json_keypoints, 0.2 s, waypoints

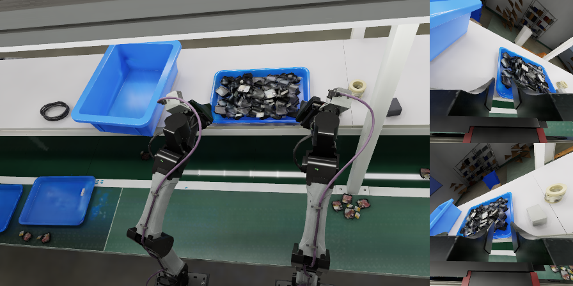R 431 -237 524, 100 7 -4, 5 -89 -46, 40. L 446 101 503, 100 -3 -8, 1 -89 45, 41. Camera -248 -185 1340, 54 22 -81, 12 -98 -18
{"right": {"points": [311.8, -245.4, 528.5, 430.0, -210.1, 537.5, 432.7, -263.6, 510.2]}, "left": {"points": [326.1, 104.3, 512.1, 446.0, 74.1, 516.3, 445.3, 128.3, 489.3]}}

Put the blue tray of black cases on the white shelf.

{"right": {"points": [281.2, -235.7, 512.1, 400.2, -197.8, 515.1, 400.8, -261.1, 486.8]}, "left": {"points": [281.0, 93.0, 510.6, 400.3, 56.0, 515.8, 400.9, 120.3, 488.0]}}
